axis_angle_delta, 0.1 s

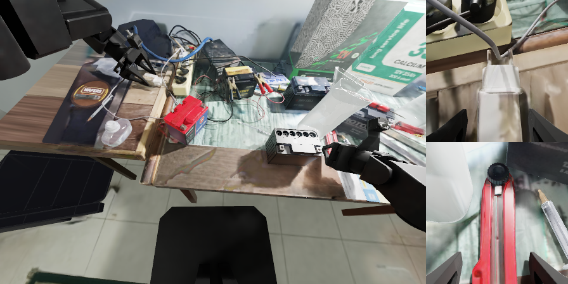R 401 -352 16, 67 -14 -73, -21 -98 0, 56. L 673 242 52, -14 -64 -75, -95 29 -7, 52. Base. Camera 217 26 399, 49 -3 -87, -1 -100 2

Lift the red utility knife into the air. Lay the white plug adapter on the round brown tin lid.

right position: 0.0 0.0 0.0; gripper: 5.4
left position: 0.0 0.0 0.0; gripper: 5.0
base: 0.0 0.0 0.0
